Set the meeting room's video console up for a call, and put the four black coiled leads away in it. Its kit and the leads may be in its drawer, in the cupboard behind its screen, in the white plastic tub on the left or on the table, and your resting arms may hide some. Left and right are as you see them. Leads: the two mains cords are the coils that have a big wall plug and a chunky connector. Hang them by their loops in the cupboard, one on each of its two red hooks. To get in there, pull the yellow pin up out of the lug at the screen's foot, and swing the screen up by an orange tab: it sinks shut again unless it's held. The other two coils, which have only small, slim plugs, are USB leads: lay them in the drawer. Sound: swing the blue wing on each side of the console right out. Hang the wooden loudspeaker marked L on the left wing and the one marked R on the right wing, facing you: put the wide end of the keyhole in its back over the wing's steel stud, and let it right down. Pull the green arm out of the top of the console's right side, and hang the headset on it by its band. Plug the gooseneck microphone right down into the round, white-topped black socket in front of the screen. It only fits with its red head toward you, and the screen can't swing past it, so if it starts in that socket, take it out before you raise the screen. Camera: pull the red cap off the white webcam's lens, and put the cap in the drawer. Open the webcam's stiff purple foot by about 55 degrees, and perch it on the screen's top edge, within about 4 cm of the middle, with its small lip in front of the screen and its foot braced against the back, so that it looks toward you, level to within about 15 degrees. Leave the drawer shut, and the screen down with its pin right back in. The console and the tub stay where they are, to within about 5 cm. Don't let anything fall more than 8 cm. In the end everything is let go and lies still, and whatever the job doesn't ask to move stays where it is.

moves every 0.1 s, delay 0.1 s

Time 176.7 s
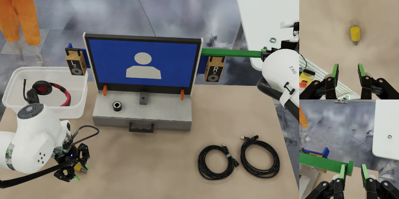C555 R603672423486558580598500518030e589622261 L439739337520597486556500583041e375621251

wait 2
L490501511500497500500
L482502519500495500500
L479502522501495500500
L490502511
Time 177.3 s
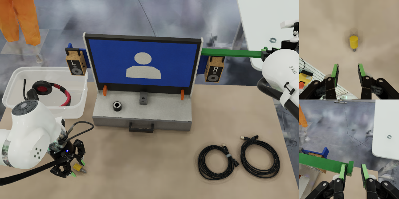C555 R603673423486558580598500518030e589622261 L434740341521597487552500586041e376621252

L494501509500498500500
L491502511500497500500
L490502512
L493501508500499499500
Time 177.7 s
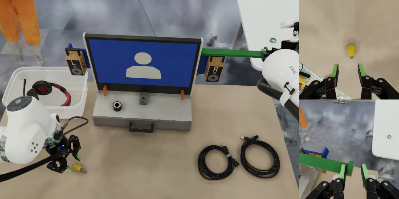C555 R603673423486558580598500517030e589622261 L430740346521597488548500587041e376621254

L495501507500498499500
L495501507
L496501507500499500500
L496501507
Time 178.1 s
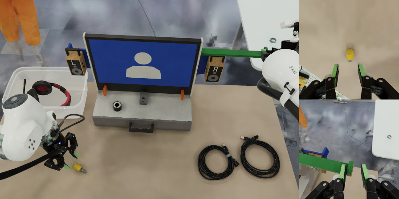C555 R603673423486558580598500517030e589622261 L428740348522597488547500588041e377621255

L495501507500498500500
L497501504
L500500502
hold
